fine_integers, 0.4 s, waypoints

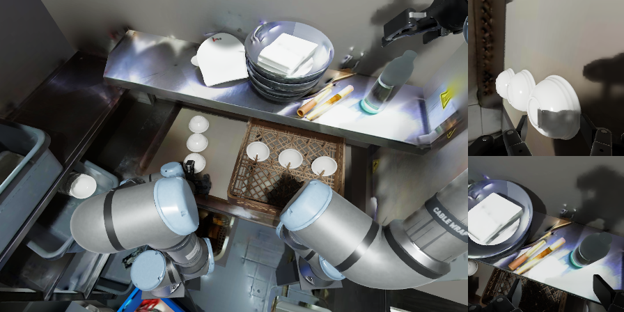R 373 -356 746, 51 -1 -86, 2 -100 3, 88. L 449 204 50, 82 -5 -57, -57 3 -82, 69. Camera -86 38 1063, 51 -3 -86, -5 -100 0
37257,-35578,74552,30094,392,8320,8752,44857,20355,5010,-16092,16938,-8912,6858

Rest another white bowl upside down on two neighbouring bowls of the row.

37254,-35575,74553,30094,392,8320,8760,40453,15868,18750,-16102,16983,-8868,3996
